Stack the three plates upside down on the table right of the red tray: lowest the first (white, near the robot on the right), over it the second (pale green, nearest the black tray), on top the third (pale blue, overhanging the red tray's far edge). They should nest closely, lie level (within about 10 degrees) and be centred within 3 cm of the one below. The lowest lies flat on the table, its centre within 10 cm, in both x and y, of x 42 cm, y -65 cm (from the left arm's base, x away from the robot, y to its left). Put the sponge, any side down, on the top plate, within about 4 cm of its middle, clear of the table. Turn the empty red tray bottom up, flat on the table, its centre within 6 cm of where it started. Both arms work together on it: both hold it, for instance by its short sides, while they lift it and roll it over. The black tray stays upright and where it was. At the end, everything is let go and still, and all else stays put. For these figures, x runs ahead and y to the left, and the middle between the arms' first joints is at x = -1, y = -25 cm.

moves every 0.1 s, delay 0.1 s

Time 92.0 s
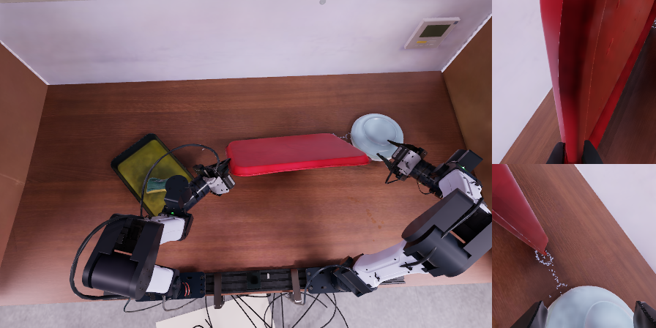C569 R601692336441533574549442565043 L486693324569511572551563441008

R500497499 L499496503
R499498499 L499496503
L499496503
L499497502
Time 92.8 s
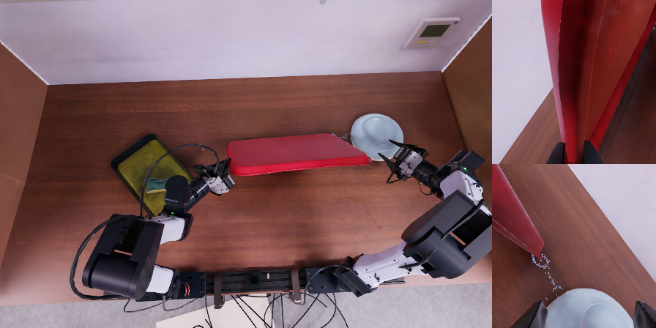C569 R601691335441532574549442565043 L486692324569510572552562441008

L500496501501501503492
L502495500501503505492
L506494492509504509492
L509496484517505512492
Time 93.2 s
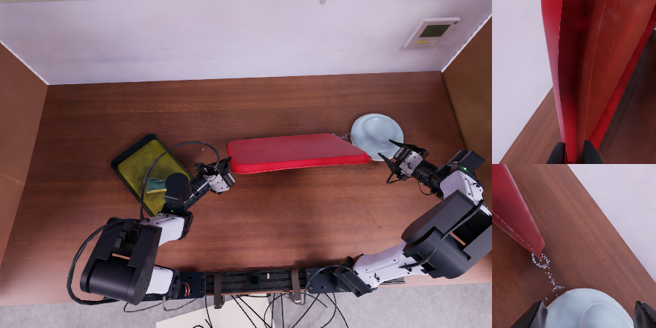C569 R601691335441532574549442565043 L486691325569511571550563441008

L512498478522506516492
L512504476521505518492
L510507477523505520493
L509509478525505521493
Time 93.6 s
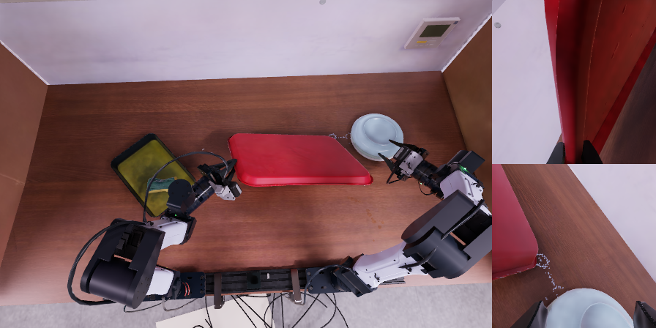C569 R601691335441532574549442565043 L491687319573502568537582457008

L507509481526506522493
L505511484525507523493
L504508488523507523493
L504505490521507523493
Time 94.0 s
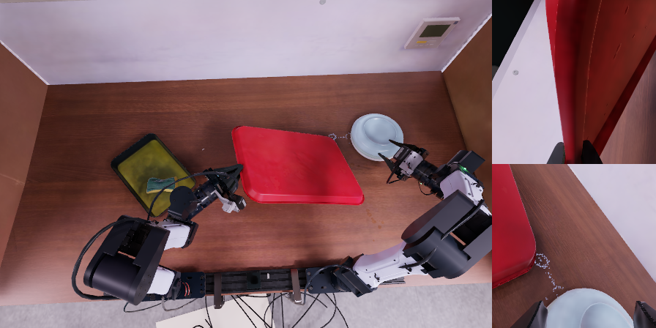C569 R601691335441532574549442565043 L495685315579496561519596480008

L505499494517506522493
L507492497515506521493
L507491499512504517493
L506492499509502514493
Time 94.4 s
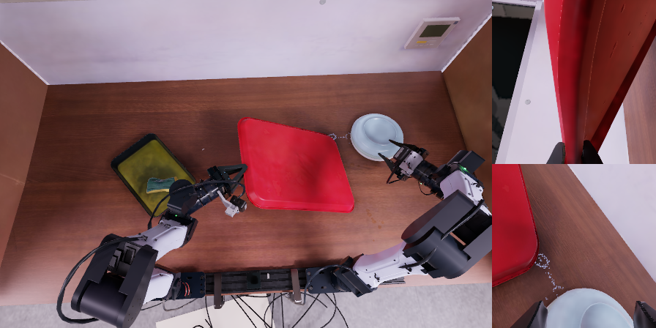C569 R601691335441532574549442565043 L498680314584502555502600493008

L503498499505500511514
L499500499503499508510
L497501500503498505515
L498493500505499503507
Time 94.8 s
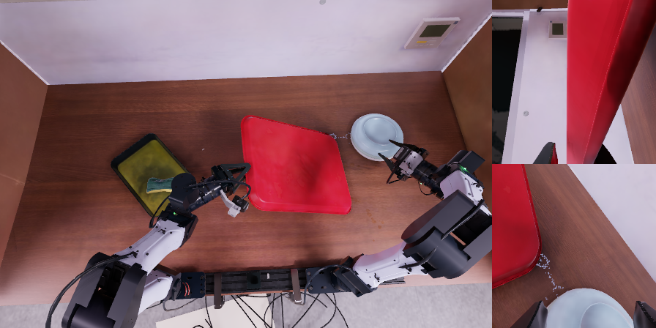C569 R601691335441532574549442565043 L499680313584508553494600494021

L495499500504499503508
L491506501504498503500
L487517500504498504507
L483529498502498505505
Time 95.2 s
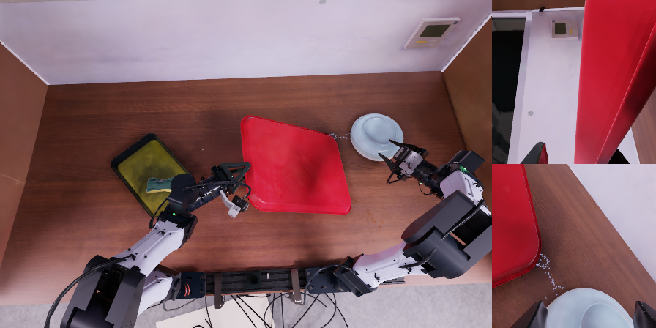C569 R601691335441532574549442565043 L498678314584504554495600500031

L480547496498499507509
L480552494497499508507
L483554492496500509509
L485553490497501509506
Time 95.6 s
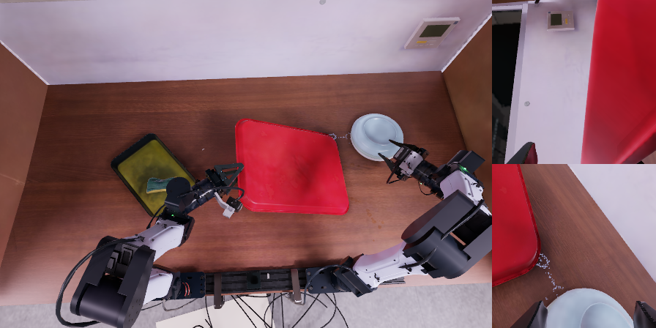C569 R601691335441532574549442565043 L493689315582508557491600498043

L487552491498501510509
L488552491497500511506
L490550490497500512508
L491548490498500513506
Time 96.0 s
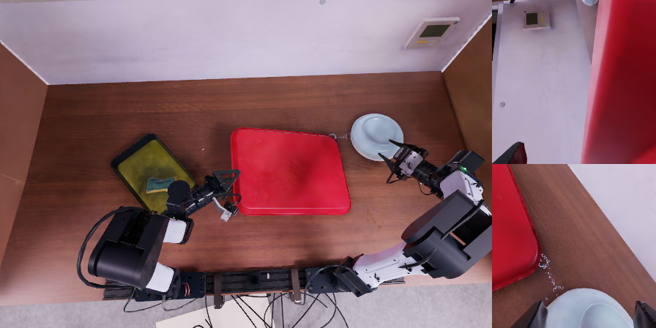C569 R601691335441532574549442565043 L490702314581515556484599496054

L491545491498500513507
L491543492499499513505
L492537493500499513505
L493534493499499513500
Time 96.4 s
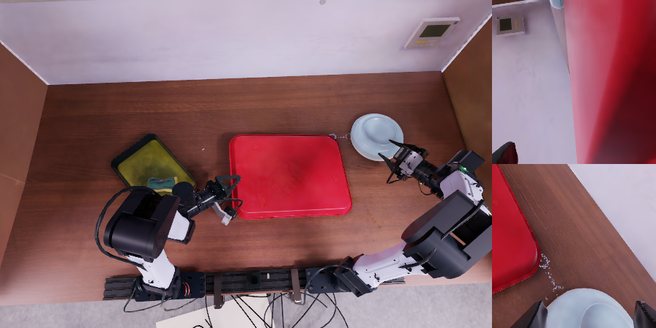C569 R601691335441532574549442565043 L490712314580522556476597495061

L494529494499499512500
L495528494499499511500
L495521495496499510500
L495515497494498509500
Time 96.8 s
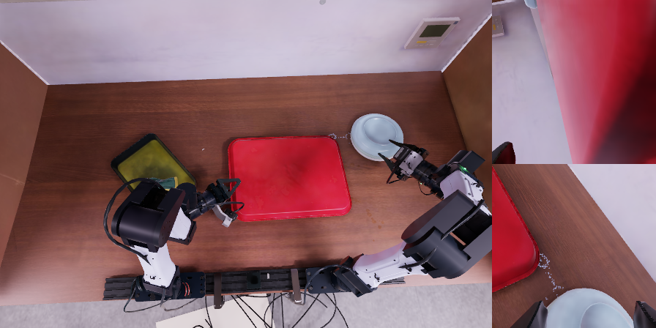C569 R601691335441532574549442565043 L489721312577533555467594491063

L496505501493497507500
L497495505494496506500
L495495505492496506500
L493496505491495506500
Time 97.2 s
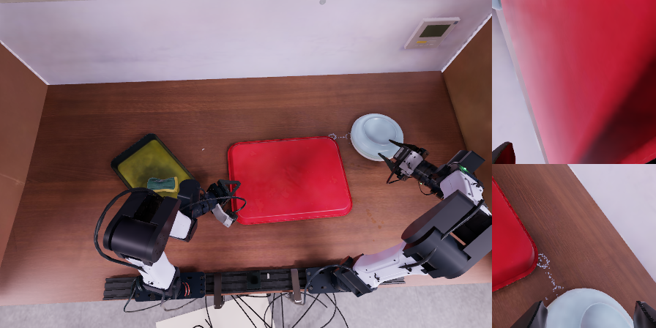C569 R601691335441532574549442565043 L488724312573544552461589478063

L491496504491495506500
L490496503492496505500
L487495502494497504500
L485495501496498503500
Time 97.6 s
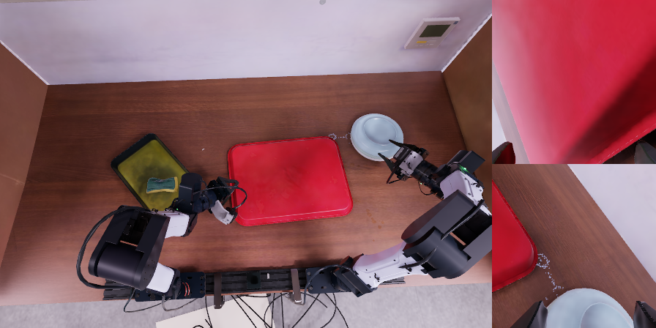C569 R601691335441532574549442565043 L486724312567556548457583464063

L480494497498498502500
L478494492
L485495492
L492499491501503501500
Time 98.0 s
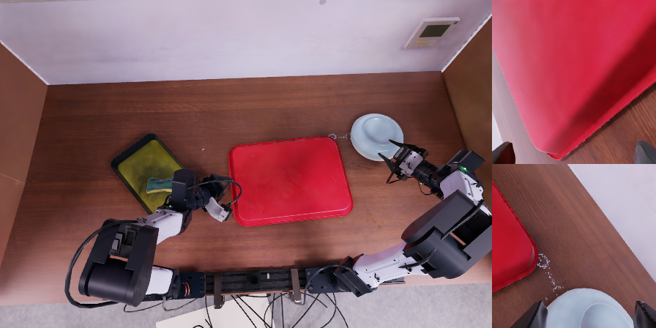C569 R601691335441532574549442565043 L480720313564558550458582460063

L496505490499504501500
L496506490499503502500
L496506490499502502500
L496506491
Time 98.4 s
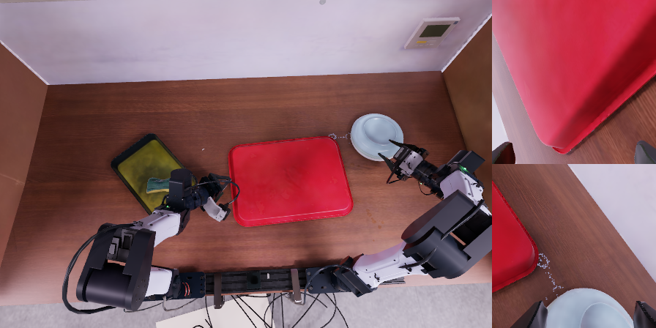C569 R601691335441532574549442565043 L480720313565557550458582461063

L497506491
L498507492
L499505493
L499503496
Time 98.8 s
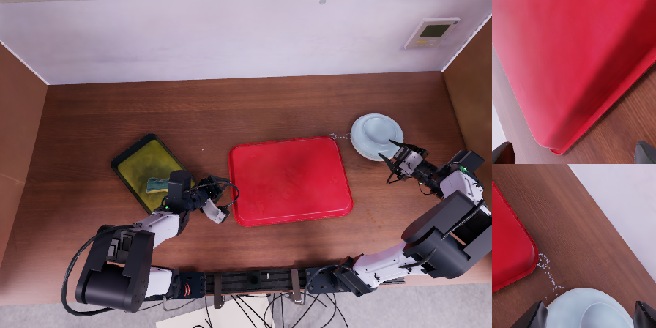C569 R601691335441532574549442565043 L479721311565558548456581461063

L499501498
hold
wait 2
R496497504499499500500 L500494502502500499500
R492493507498498501500 L501488503504500499500
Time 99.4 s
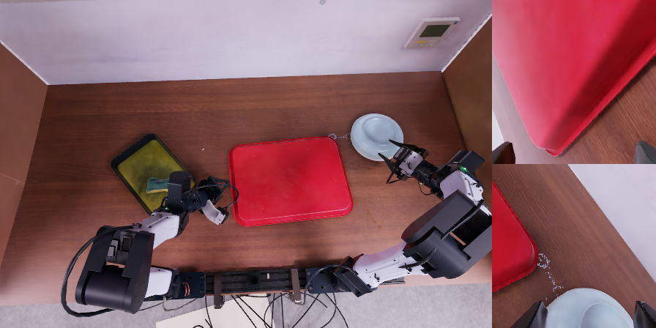C569 R601691335441532574549442565043 L479721311565558549456581461063

R473492524491493501507 L501467508509500498500
R453490541485488502507 L501451511513499497500
R438493552483486501509 L485442517507488494500
R435504551479489502506 L470443522497477491500
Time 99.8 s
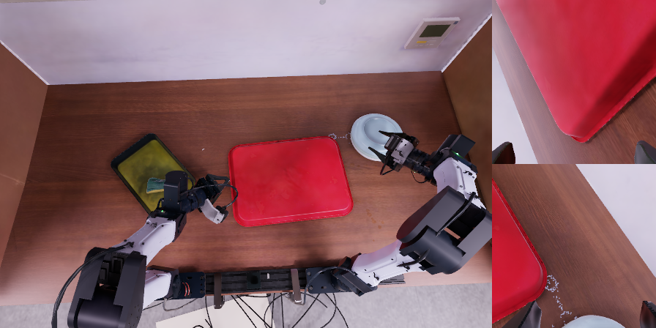C569 R587686345432538563540447575052 L478710311565553554458585467063

R433516544476492502508 L453450526490465486500
R431518540475493500505 L443457529488457483500
R428517534477495498506 L437469523486453481500
R427516531479495497500 L435475519486452480500
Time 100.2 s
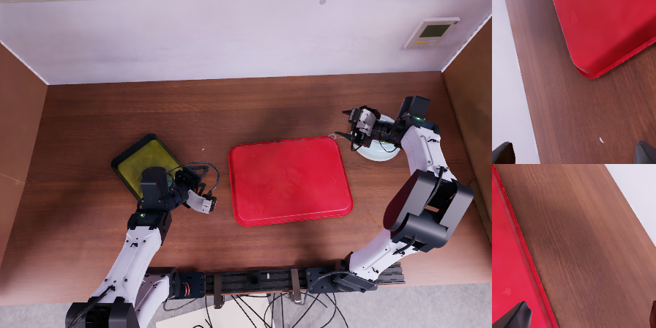C569 R562688357425550543528464589061 L462699315548555568487582444063

R425517524480497496506 L434477514489451479500
R424518521481497495500 L432478510491451478500
R422518513482498494505 L432480504493450477500
R421517510484498494500 L433480501495450477500
